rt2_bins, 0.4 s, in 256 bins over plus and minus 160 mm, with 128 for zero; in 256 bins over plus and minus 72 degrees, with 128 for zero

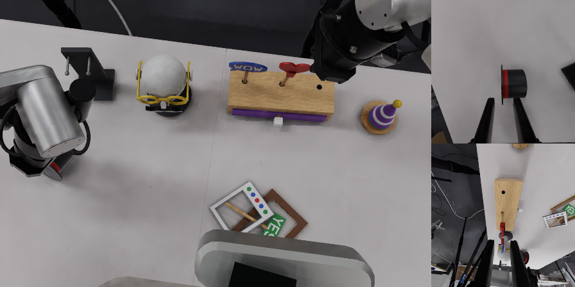R 486 -123 217, 4 27 -96, -100 -5 -6, 24. L 268 363 124, -10 37 -92, 89 -37 -25, 29. Camera 129 11 934, 24 3 -97, 13 -99 0

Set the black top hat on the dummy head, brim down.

0 128 128 128 128 128 128 186 126 133 116 128 128 128 185
